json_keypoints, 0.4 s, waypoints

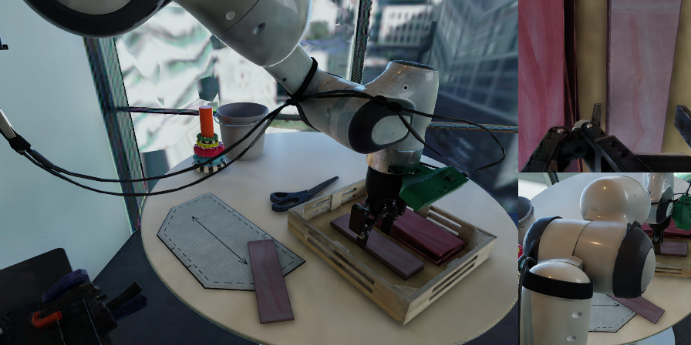R 710 -170 28, -1 0 -100, -100 9 1, 70. Camera 202 -431 463, 54 69 -47, 78 -62 -1
{"arm": {"points": [710.3, -170.8, 148.3, 754.4, -174.5, 28.0, 664.8, -166.0, 28.6]}}

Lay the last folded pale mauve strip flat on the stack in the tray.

{"arm": {"points": [703.3, -167.0, 203.7, 747.3, -171.6, 83.5, 658.3, -162.7, 83.9]}}
